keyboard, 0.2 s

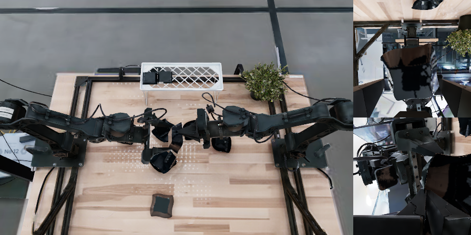R 18 792 303, -98 19 -1, 19 97 -12, 1. L -27 821 296, 97 24 1, -1 -2 100, 79. Camera 1049, 0 91 41, 100 0 0

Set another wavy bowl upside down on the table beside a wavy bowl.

R> x1 L> d6 f2 w1 x23
